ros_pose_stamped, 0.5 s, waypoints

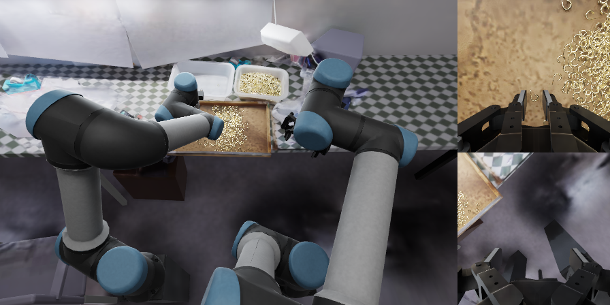R 321 -255 307, -3 1 -100, -66 -75 2, 85. L 573 99 29, 0 0 -100, -6 -100 0, 21. Camera -89 -20 1018, 48 -2 -88, -3 -100 1
right_pose: {position: {x: 0.3210, y: -0.2551, z: 0.3070}, orientation: {x: 0.935, y: -0.355, z: -0.017, w: 0.003}}
right_gripper: {position: 0.0849}
left_pose: {position: {x: 0.5727, y: 0.0987, z: 0.0290}, orientation: {x: 0.999, y: -0.032, z: -0.001, w: 0.001}}
left_gripper: {position: 0.0212}

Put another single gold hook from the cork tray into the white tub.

left_pose: {position: {x: 0.5723, y: 0.0992, z: 0.0229}, orientation: {x: 0.999, y: -0.032, z: -0.004, w: 0.000}}
left_gripper: {position: 0.0211}
